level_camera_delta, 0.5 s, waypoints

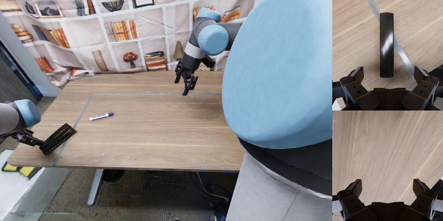R 57 432 549, -29 95 -10, 32 0 -95, 85. L -538 534 355, 17 95 26, 84 -1 -54, 85. Camera 633, -1 73 69, 100 1 0

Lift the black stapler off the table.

R500500500500500500501 L505559515500500500487
